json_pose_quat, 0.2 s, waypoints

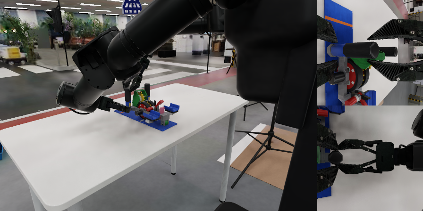R 519 68 143, 1 49 -87, 100 -1 1, 33. L 516 80 56, 0 -90 -44, -100 0 0, 37. Camera -232 644 403, 65 -68 -34, -72 -70 0
{"right": {"position": [0.519, 0.068, 0.143], "rotation": [0.174, -0.685, -0.683, -0.183], "gripper": 0.033}, "left": {"position": [0.516, 0.080, 0.056], "rotation": [0.375, 0.599, -0.601, 0.374], "gripper": 0.037}}

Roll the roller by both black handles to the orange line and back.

{"right": {"position": [0.517, 0.068, 0.143], "rotation": [0.177, -0.684, -0.684, -0.182], "gripper": 0.042}, "left": {"position": [0.516, 0.081, 0.054], "rotation": [0.373, 0.602, -0.600, 0.372], "gripper": 0.038}}
